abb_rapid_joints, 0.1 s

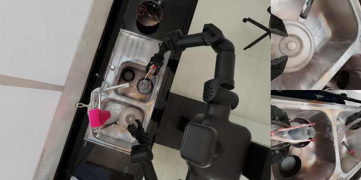R joints -21 -75 62 -85 -30 -18 43, 325 -318 218, 13 66 -74, 98 -18 1, 37. L joints -12 42 -49 -116 57 51 29, 341 80 159, 43 -30 -85, -57 -82 0, 50. Camera 374 -100 1532, 2 -5 -100, -95 -30 0
T_ROB_R: MoveAbsJ [-21.1,-75.0,61.9,-84.7,-29.8,-17.6,43.3], vmax, fine, tool0;
T_ROB_R: g_MoveTo 37.0;
T_ROB_L: MoveAbsJ [-12.1,42.5,-49.0,-115.8,56.6,50.8,29.1], vmax, fine, tool0;
T_ROB_L: g_MoveTo 49.7;

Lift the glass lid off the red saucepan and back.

T_ROB_R: MoveAbsJ [-21.0,-73.0,62.2,-82.1,-28.9,-18.7,43.4], vmax, fine, tool0;
T_ROB_R: g_MoveTo 32.6;
T_ROB_L: g_MoveTo 49.6;
